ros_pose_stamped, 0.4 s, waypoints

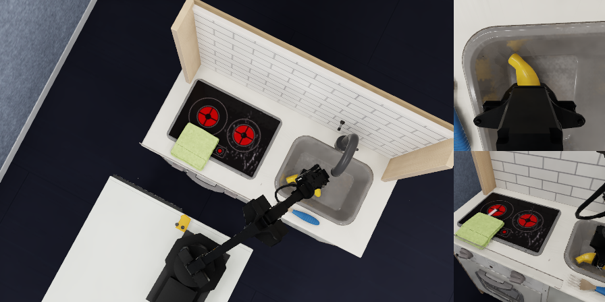R 356 -160 -18, 1 1 -100, 100 1 1, 31. Camera 147 0 1445, 11 6 -99, 50 -86 1
pose: {position: {x: 0.3561, y: -0.1598, z: -0.0178}, orientation: {x: 0.703, y: 0.711, z: 0.004, w: 0.000}}
gripper: {position: 0.0313}

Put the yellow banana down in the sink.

pose: {position: {x: 0.3557, y: -0.1640, z: -0.0306}, orientation: {x: 0.701, y: 0.713, z: 0.003, w: 0.001}}
gripper: {position: 0.0055}
